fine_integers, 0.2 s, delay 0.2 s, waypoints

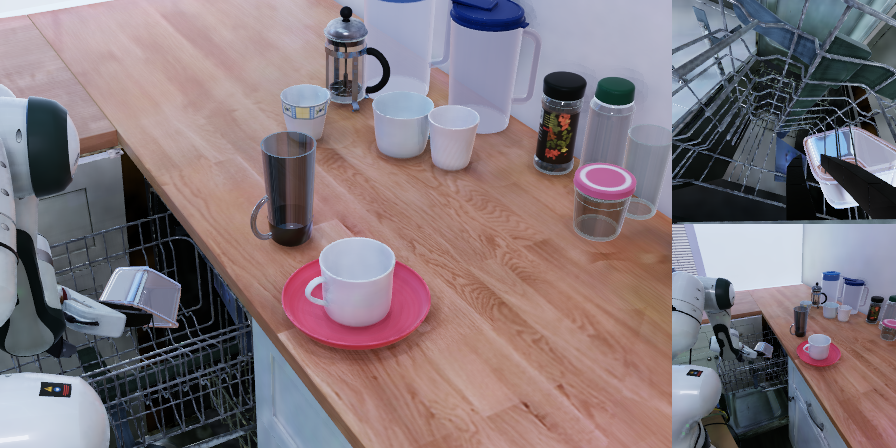R 493 451 -203, 83 -18 -53, 5 97 -24, 30. Camera -201 -610 798, 62 56 -55, 67 -74 0
49278,45058,-20267,-845,21427,-2935,3006

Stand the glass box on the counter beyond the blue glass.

49638,45082,-20389,-1141,21352,-2853,3038
